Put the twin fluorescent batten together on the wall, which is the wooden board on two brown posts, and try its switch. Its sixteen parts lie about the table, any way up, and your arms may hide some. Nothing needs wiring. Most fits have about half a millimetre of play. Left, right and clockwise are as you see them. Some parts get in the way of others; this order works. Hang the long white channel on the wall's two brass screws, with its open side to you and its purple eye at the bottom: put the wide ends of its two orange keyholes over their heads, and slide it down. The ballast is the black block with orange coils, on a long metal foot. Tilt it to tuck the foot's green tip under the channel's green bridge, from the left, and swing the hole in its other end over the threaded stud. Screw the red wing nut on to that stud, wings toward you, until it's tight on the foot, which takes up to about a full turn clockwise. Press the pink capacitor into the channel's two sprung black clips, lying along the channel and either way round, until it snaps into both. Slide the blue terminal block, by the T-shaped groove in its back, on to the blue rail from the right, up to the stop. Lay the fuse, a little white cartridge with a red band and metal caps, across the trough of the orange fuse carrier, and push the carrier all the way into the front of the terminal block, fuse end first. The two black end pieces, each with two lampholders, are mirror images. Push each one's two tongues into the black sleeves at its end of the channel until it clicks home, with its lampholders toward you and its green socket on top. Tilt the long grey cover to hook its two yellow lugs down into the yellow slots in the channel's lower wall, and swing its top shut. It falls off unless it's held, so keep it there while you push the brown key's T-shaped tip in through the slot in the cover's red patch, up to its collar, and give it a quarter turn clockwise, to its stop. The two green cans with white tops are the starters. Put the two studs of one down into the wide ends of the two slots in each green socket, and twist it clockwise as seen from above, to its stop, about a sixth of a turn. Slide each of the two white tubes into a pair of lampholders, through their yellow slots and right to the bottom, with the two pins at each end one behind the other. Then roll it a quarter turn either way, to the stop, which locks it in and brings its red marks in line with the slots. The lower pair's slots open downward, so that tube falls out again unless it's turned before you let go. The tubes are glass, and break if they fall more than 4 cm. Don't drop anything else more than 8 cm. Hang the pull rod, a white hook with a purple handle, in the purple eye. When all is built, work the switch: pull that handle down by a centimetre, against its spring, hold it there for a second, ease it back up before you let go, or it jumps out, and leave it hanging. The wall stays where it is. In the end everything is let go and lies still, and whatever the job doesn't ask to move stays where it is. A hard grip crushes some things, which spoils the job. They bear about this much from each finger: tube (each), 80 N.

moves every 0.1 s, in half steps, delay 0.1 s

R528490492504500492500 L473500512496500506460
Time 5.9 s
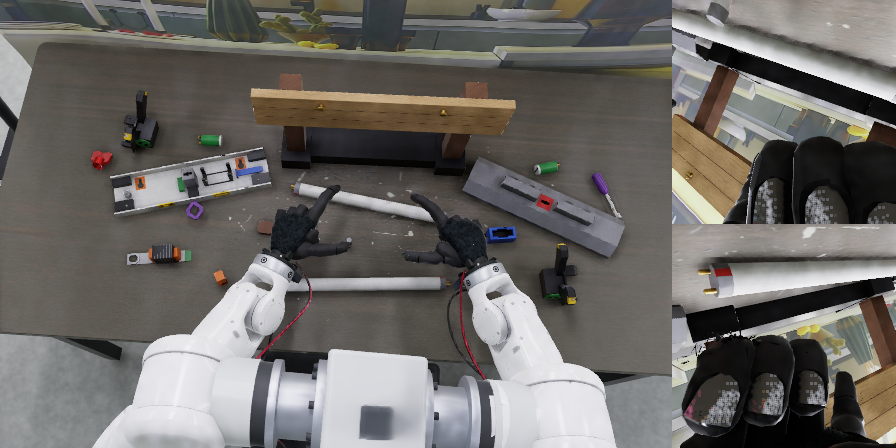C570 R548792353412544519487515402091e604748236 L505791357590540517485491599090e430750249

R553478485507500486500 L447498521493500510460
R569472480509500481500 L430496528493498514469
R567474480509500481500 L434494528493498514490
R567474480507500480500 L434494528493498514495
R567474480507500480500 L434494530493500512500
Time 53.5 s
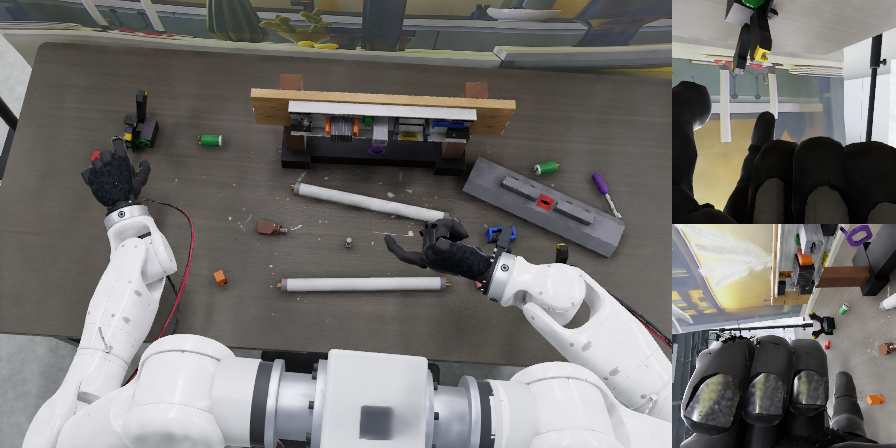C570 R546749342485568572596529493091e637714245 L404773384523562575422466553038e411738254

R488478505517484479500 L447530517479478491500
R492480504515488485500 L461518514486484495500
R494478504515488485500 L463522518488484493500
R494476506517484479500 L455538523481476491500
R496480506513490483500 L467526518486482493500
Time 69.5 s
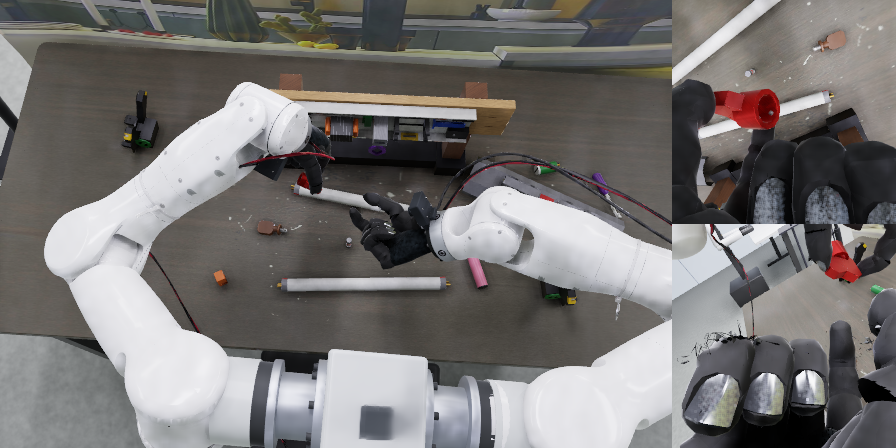C570 R517742348446515583562441551021e633694293 L495742357528572437492567574035e419712317

Re498478506 L532484492496510498490e509462521
Re498476508 L522488497498508500490
L520490497496506498490
L518492495496506498490
L516494495e501466510
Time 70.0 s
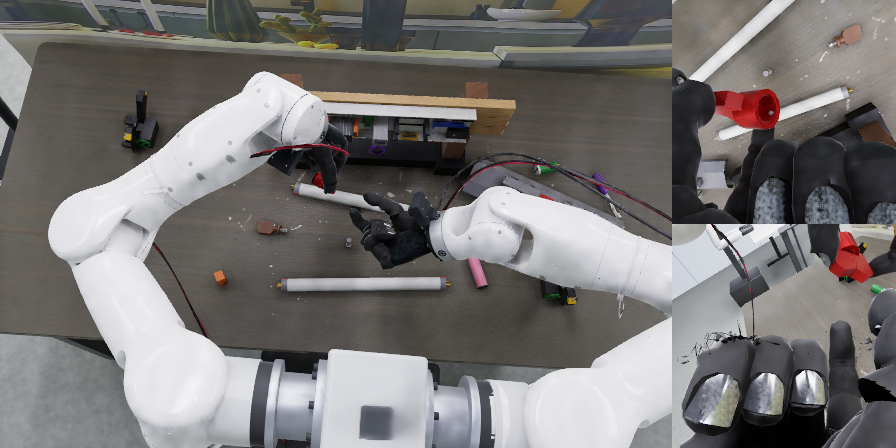C570 R517742348446515583562441551021e633691294 L502739356525570433498570572035e422707321

L516492495498504498490e497458510
L510492501498504500490
Re496478508 L510494499
Re496480506 L510498497
L504498496e498482502
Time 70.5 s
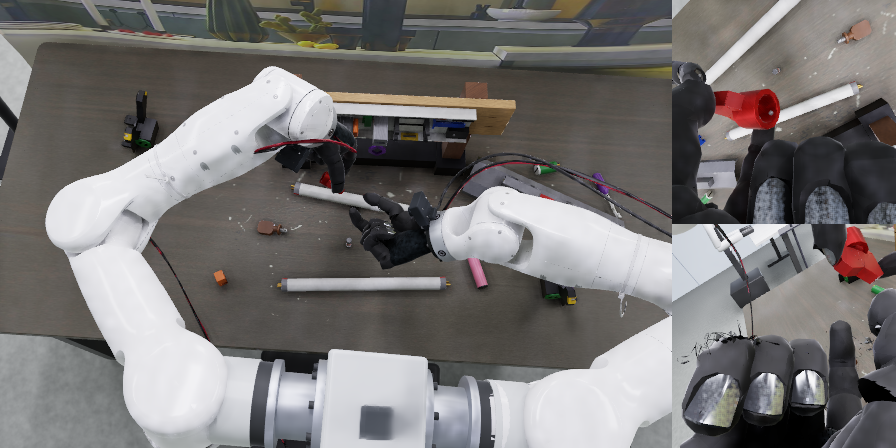C570 R517742348446515583562441551021e633689295 L505737356524568431501571570035e423702323

Le496482502
hold
hold
hold
hold
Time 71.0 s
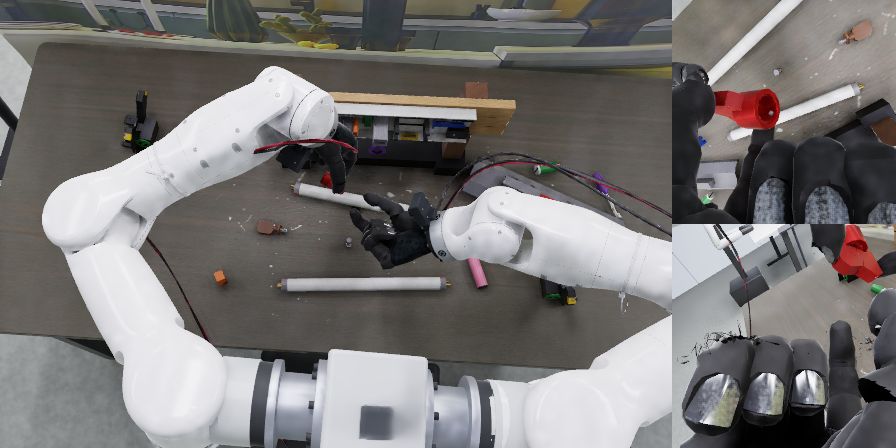C570 R517742348446515583562441551021e633689295 L505737355523568431501571570035e423700324

hold
hold
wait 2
R487496511
R475492522
R472490528
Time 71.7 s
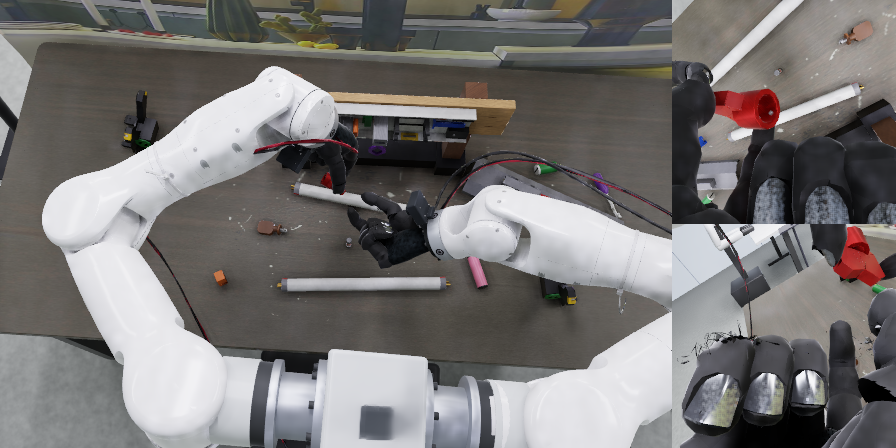C570 R515741349445515582562441552021e631688297 L505737355523568430501571570035e423700324

R477492523500500500500
R481494519
R491496513e487480517
R493498510e489478515
R495500512
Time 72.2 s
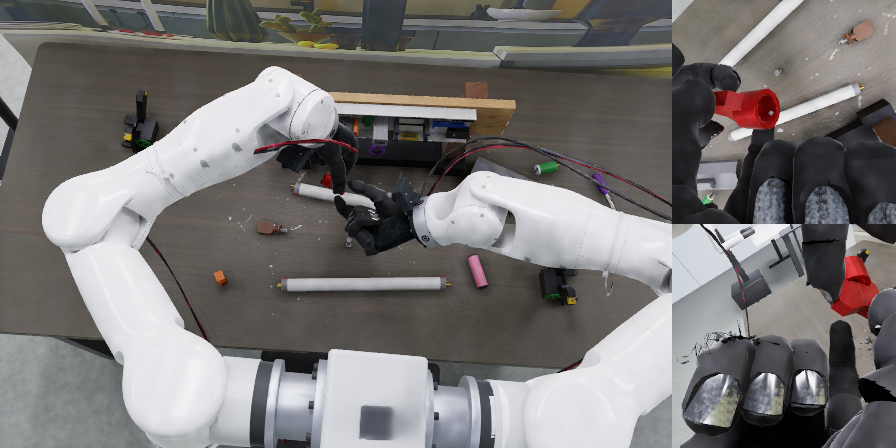C570 R510740353445515582562442552021e627687303 L505737355523568430501571570035e423700324

R491498513
R491496513
R489496513
R493498510e489484513
R496500506e492484506
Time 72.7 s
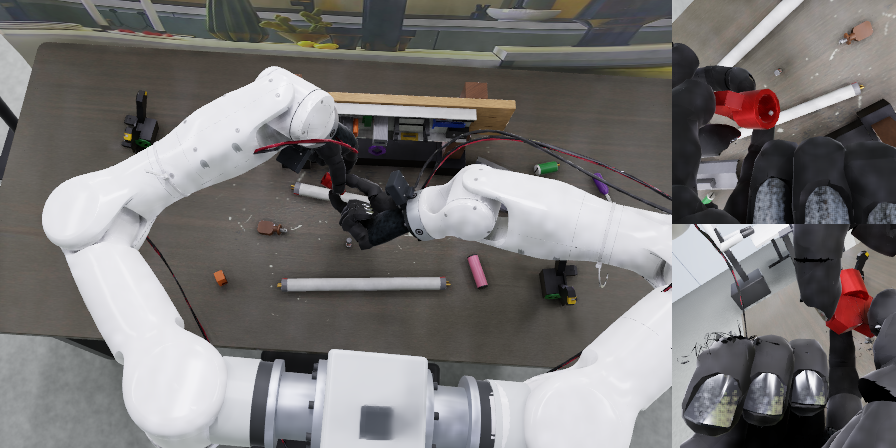C570 R507739355445515582562442552021e624685306 L505737355523568430501571570035e423700324

hold
hold
hold
hold
R502500500500500500480
R500500500500500500480
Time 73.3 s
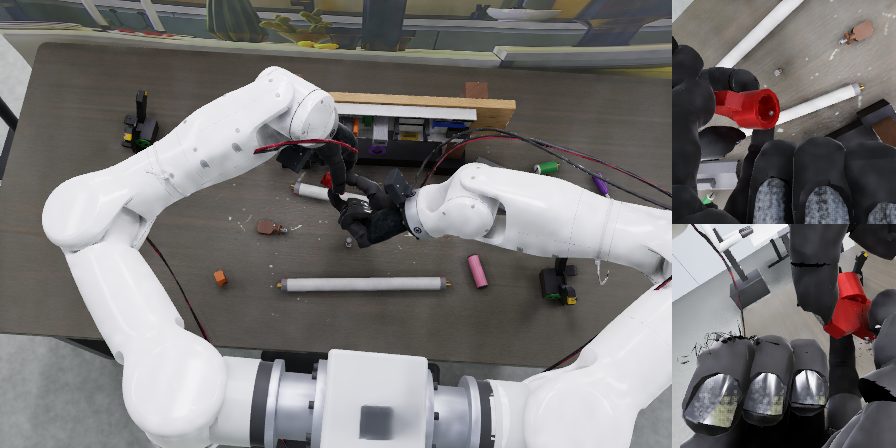C570 R507739356445515582562441552008e624683306 L505737355523568430501571570035e423700324

hold
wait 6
L500502500500502500519
L500502500500502500519
L500500500500500500516
hold
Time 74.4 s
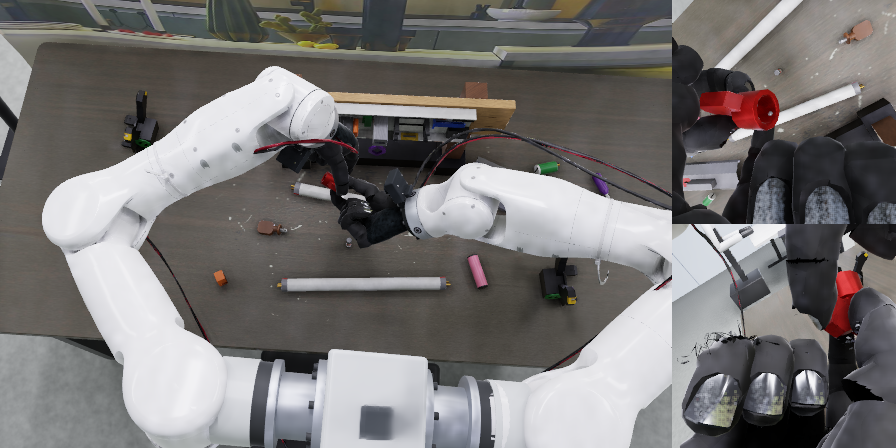C570 R507739356445515582562441552007e624683306 L505737355523568430502571570048e423699324

hold
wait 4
L505486516
L508470532
L512458541
L512456541e521446519
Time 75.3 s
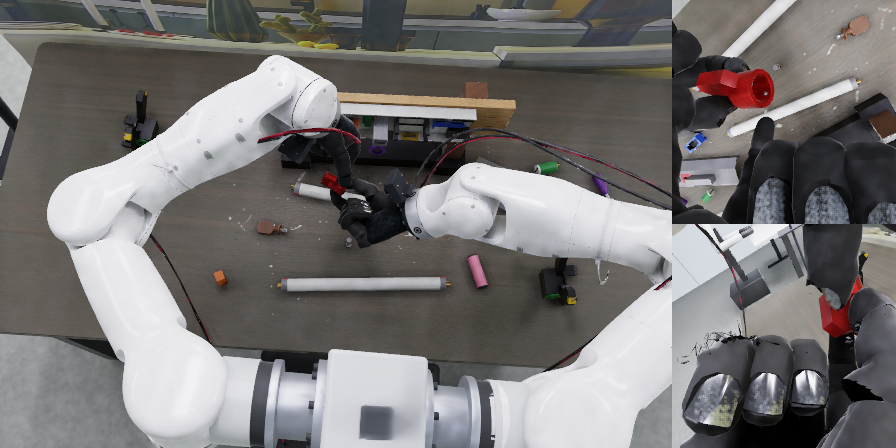C570 R507739356445515582562441552007e624683306 L506733360523568430501571570048e425697325

L507472524e509454510
L499488514
hold
hold
hold
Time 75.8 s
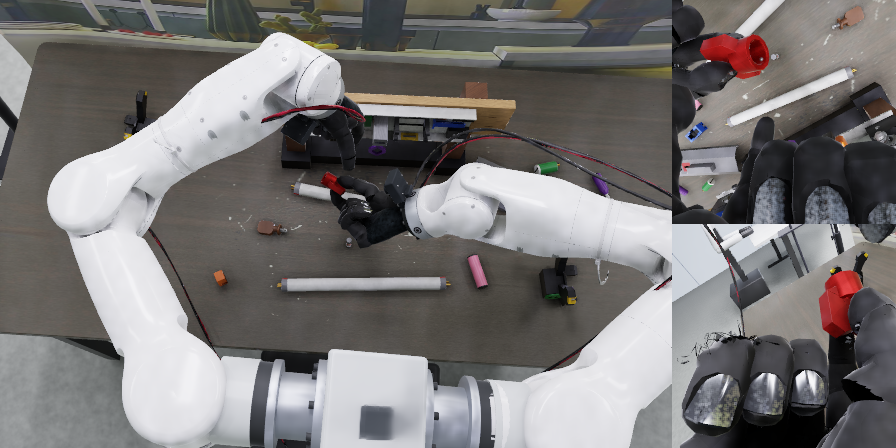C570 R507739356445515582562441552007e624683306 L507730363523568430502571570048e425692326

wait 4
L472510506502496500500
L445520513502490502500
L431526516502486502500
L433528512502490498500e448494465
L432532510500494496500e448494461
Re496482502 L430532510500496498500
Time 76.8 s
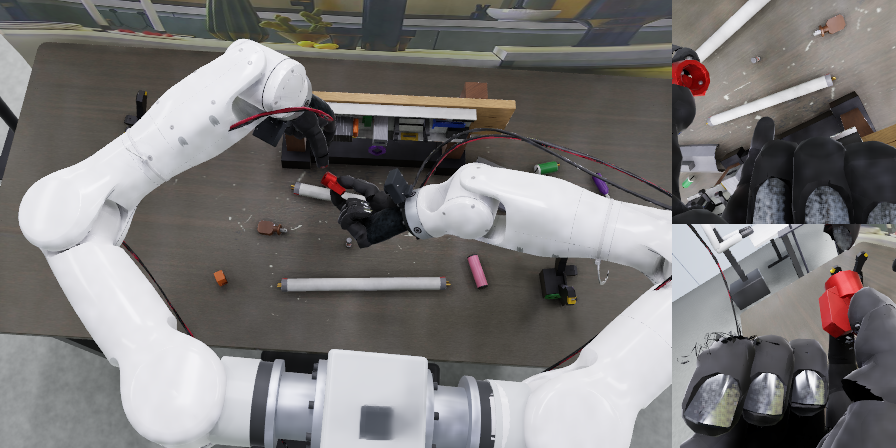C570 R507739356445515582562441552007e624683306 L494734366529569433498570571048e417693321

Re494480504 L434534506500498494500
L434538504500500492500
L434538504500498494500
L436536504500498492500
L434538502499500490500
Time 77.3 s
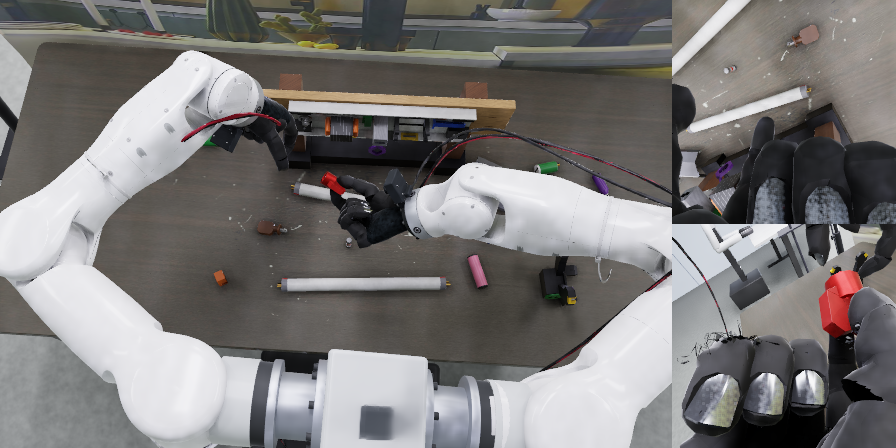C570 R507739356445515582562441552007e623681307 L478743368533568434501569572048e407695311

L434538504500500492500
R496504506496510500497e488484509 L436538502498500492500
R491508513492518500497e481486517 L436540502497502490500
R489512513492520498497 L434540502499500490500
R489512513492522498497 L434542500499502490500
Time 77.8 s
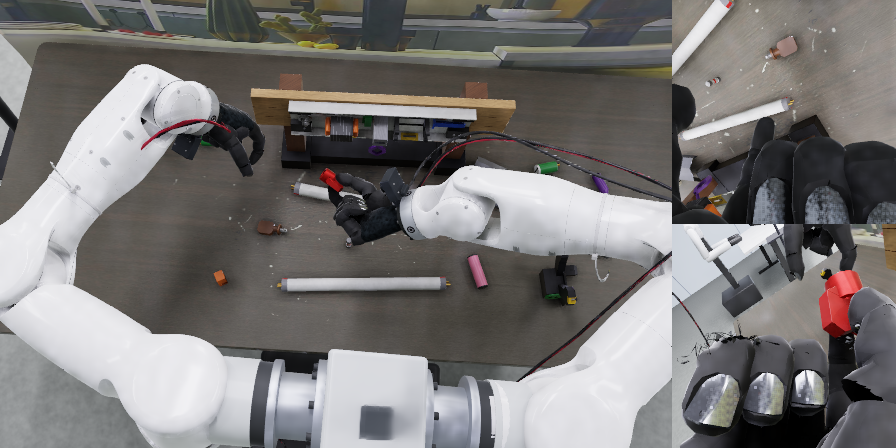C570 R506740358453518586567443548007e621679309 L463752369537565433509569572048e401697302

R485512513490522499497 L434542500497504490500
R485512511490520499497 L436542500497502490500
R485512513492522498497 L434544500497502490500
R487512515492524498497 L432544498497504490500
R487512513492522498497 L434544498497502490500
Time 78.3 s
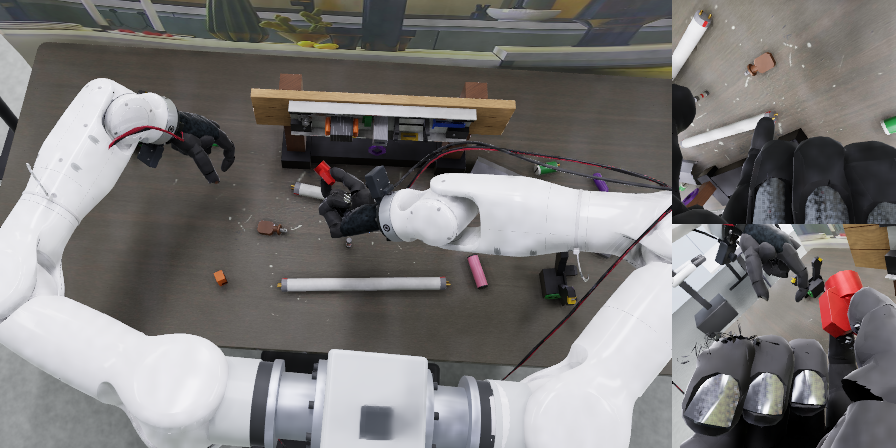C570 R503743361472527592575446538007e615681314 L448761370540561431520568571048e398698298

R485514519490526499497 L460528498
R481516521488532499497 L484512497
R477516521486532499497
R477516521486532499497
R479516525488534499497
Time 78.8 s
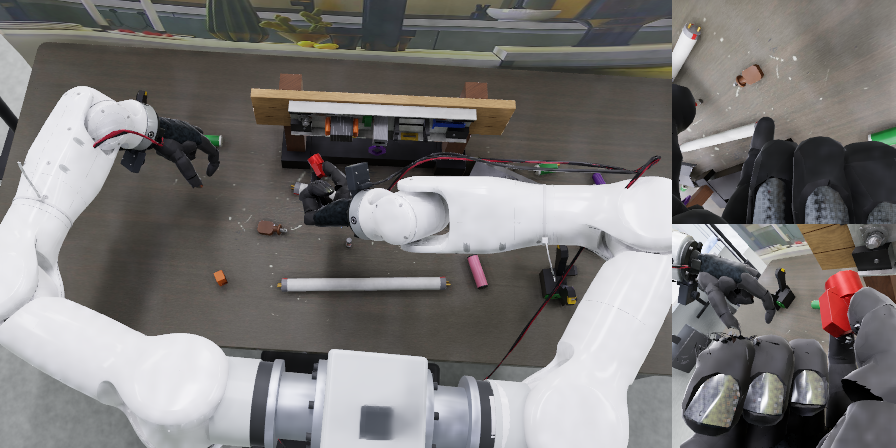C570 R500748366498537593582448523007e606687320 L441765370541559430522568570048e398700297

R479516523488534499497
R479516523486534499497
R479516523486534499497
R485510515492518500497
R487508513494516500497
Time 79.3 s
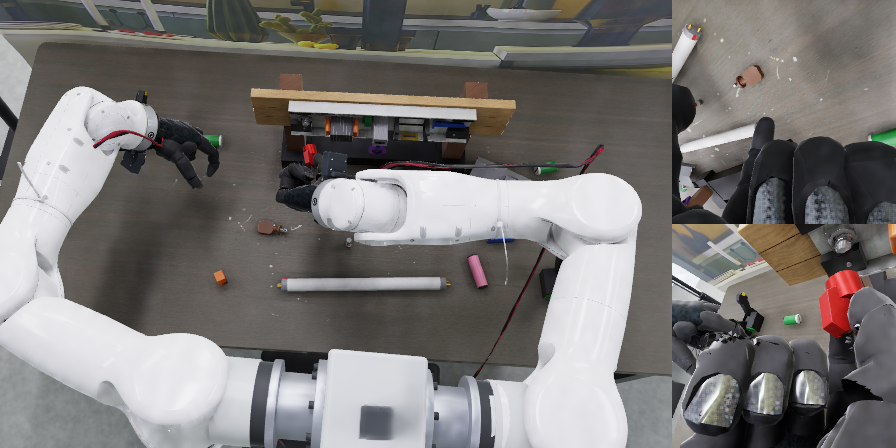C570 R495752372524547585585448505007e593696325 L441766369541559430522568570048e398700297

R491510517492522498497e459498510
R487510513492520498497e455488513
R495502514498510498497
R497504512498510498497
R495508510496514498497
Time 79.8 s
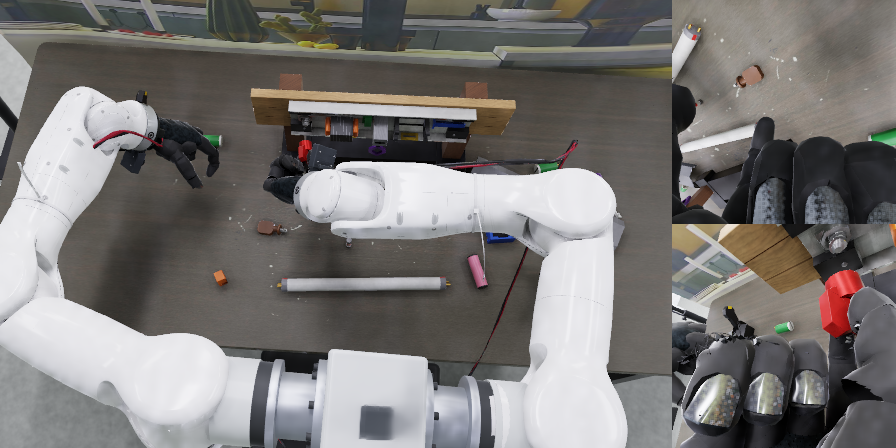C570 R493754375536552577585448495007e585696327 L441766369541559430522568570048e398700297

R490508509494514498497e464478508
R491508511494514498497e465466510
R497500518500512498497
R499502510500508498497
Re492492502
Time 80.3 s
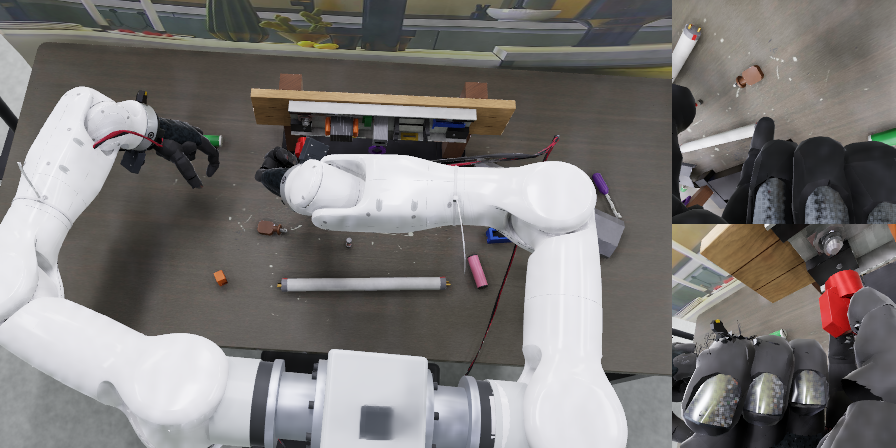C570 R492755377545555571584447488007e579694328 L441766369541559430522568570048e398700297

Re496490502
hold
hold
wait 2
R503500510
R503500516
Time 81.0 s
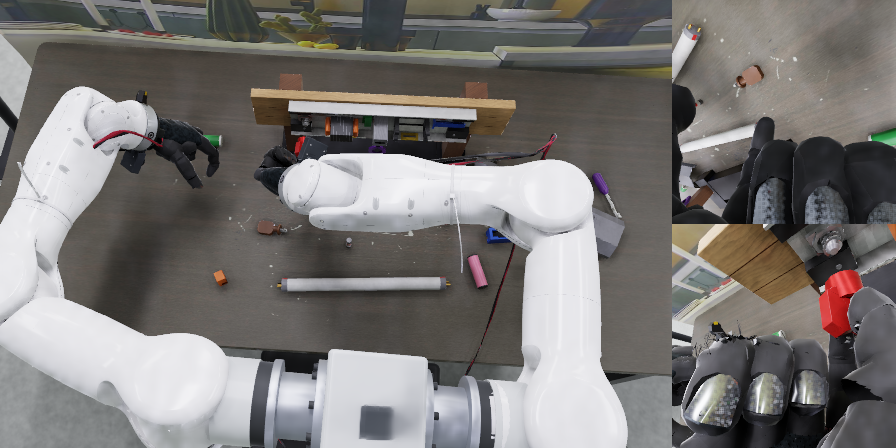C570 R491755377546555570583446488007e578693328 L441766369541559430522568570049e398700297

R501498518498500500497
R501498510e490468503
R501498510e490462503
R503498514
R503500516
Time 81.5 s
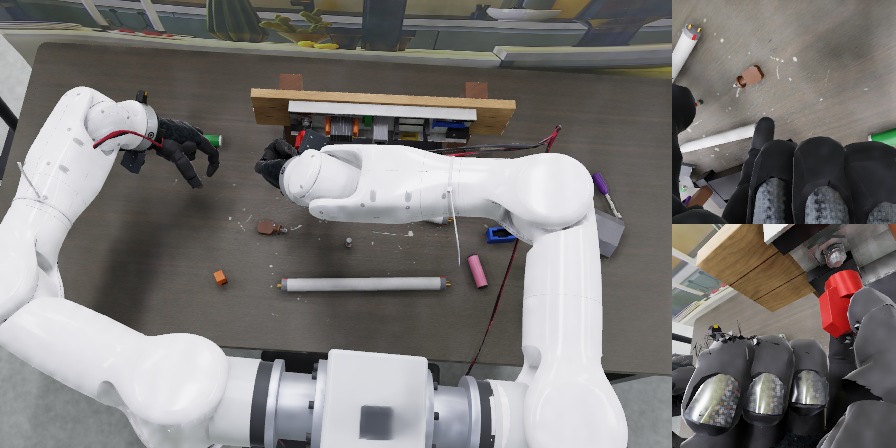C570 R492755381546555570583446488007e576688329 L441766369541559430522568570049e398700297

R501500514498502500497
R500498508e492484500
Re494486500
hold
hold
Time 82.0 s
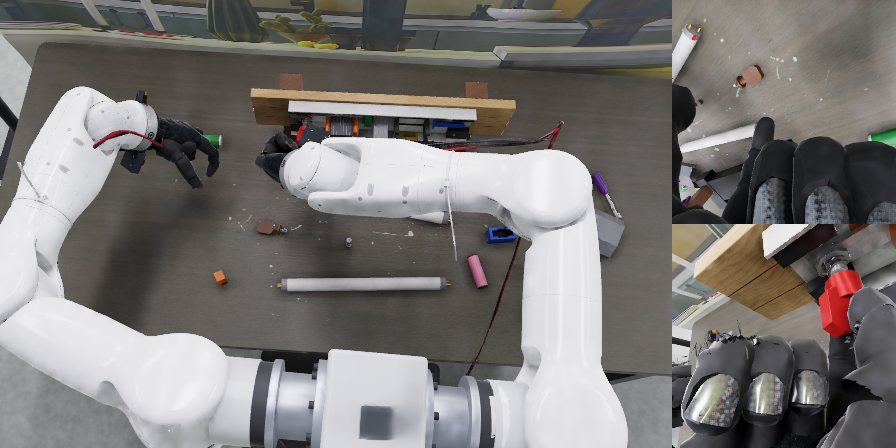C570 R492755383546556569583446488007e575686329 L441766369541559430522568570049e398700297

hold
R500502502
R500502506
R500500508
R498500508
R499500510e490482501
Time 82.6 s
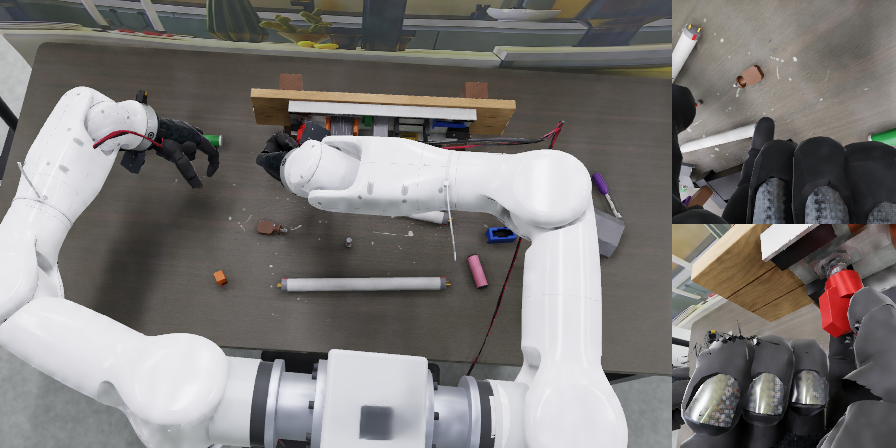C570 R492755384546556569583446488007e575685329 L441766369541559430522568570049e398700297

R501500510e490480501
R503498512
R501500510
R500500508
R501500510502500498497
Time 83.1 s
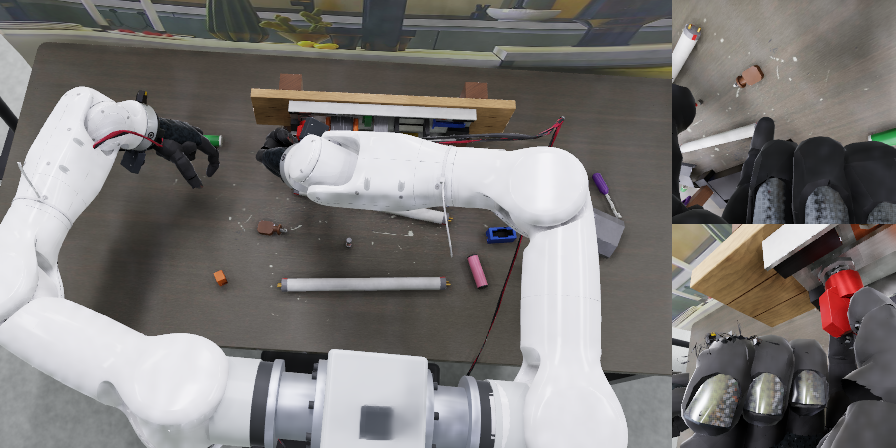C570 R492755386546556569583446488007e573683329 L441766369541559430522568570049e398700297

R500500506
R500500500
hold
hold
hold
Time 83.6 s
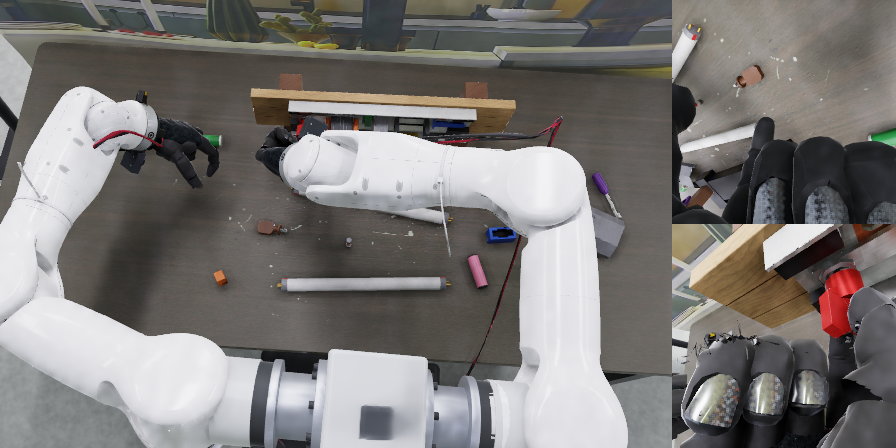C570 R492756386547555569583445488007e574683329 L441766369541559430522568570049e398700297

hold
R498502502499500516497
R498502504500500534497
R500502504501502542497
R500502504503502542497
R502502504502502540497
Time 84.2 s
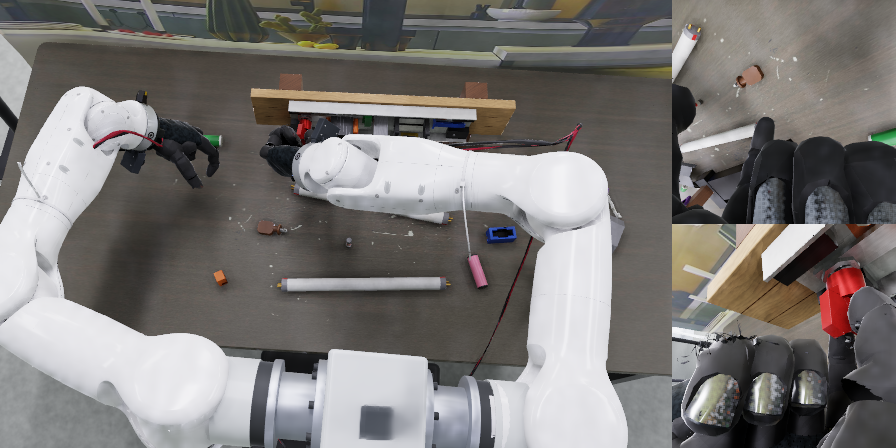C570 R491756386531565570594469488006e583688328 L441766369541559430522568570049e398700297

R502502504500500540497
R502502504500500540497
R502502504500502540497
R502502504500502540497
R502502504500502540497e537556478
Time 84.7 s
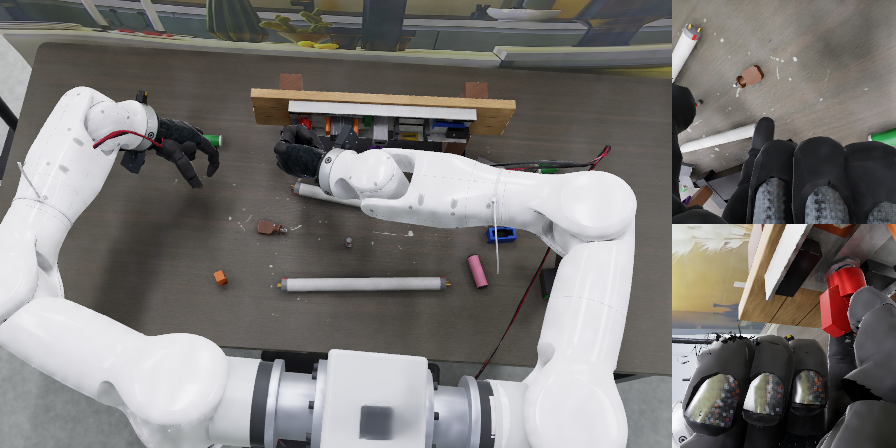C570 R490755386508571570599501488006e594696325 L441766369541559430522568570049e398700297

R502502504500502540497e531558476
R502502504501502542497
R502502504500502540497
R502502504500502540497
R502502504500502540497
